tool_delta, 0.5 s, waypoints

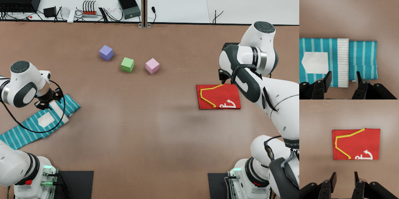R 386 884 525, -1 100 0, 100 1 1, 41. L -486 1057 475, 1 100 0, 75 -1 66, 54. Camera 1145, 1 90 44, 100 -2 0

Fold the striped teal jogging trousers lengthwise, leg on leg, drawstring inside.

R500500500499501500499 L508498524502501499501
